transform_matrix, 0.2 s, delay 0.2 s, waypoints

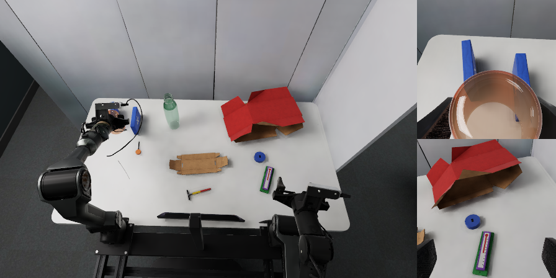R 106 -317 264, 88 -9 -46, -16 -98 -11, 94. L 415 373 180, 77 14 -62, 17 -98 -1, 65. Camera -158 -40 978, 51 1 -86, 2 -100 0
right matrix: 0.441 -0.158 0.883 0.106 -0.174 -0.981 -0.089 -0.317 0.880 -0.114 -0.461 0.264; gripper: 0.094
left matrix: 0.608 0.173 0.775 0.415 0.097 -0.985 0.144 0.373 0.788 -0.012 -0.616 0.180; gripper: 0.065

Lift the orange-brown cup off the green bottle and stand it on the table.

left matrix: 0.606 0.180 0.775 0.411 0.100 -0.984 0.150 0.382 0.789 -0.014 -0.614 0.170; gripper: 0.060
